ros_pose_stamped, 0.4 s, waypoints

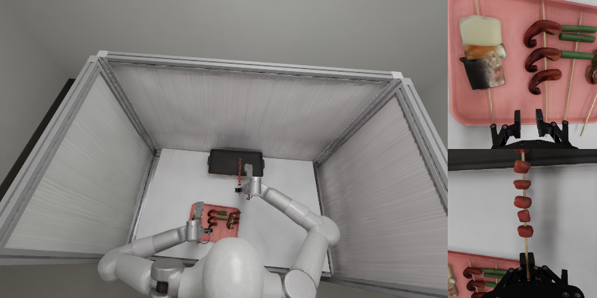R 451 -43 118, 18 22 -96, 6 -97 -22, 3. L 220 138 69, 13 -15 -98, 11 -98 16, 21. Camera 77 45 1312, 48 2 -88, 8 -100 2
right_pose: {position: {x: 0.4507, y: -0.0425, z: 0.1183}, orientation: {x: -0.989, y: -0.018, z: -0.092, w: 0.111}}
right_gripper: {position: 0.0027}
left_pose: {position: {x: 0.2197, y: 0.1384, z: 0.0689}, orientation: {x: 0.993, y: 0.062, z: 0.061, w: 0.077}}
left_gripper: {position: 0.0214}

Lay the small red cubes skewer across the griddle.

right_pose: {position: {x: 0.4943, y: -0.0697, z: 0.1160}, orientation: {x: -0.991, y: -0.011, z: -0.077, w: 0.110}}
right_gripper: {position: 0.0000}
left_pose: {position: {x: 0.2171, y: 0.1141, z: 0.0668}, orientation: {x: 0.995, y: 0.060, z: 0.061, w: 0.052}}
left_gripper: {position: 0.0201}
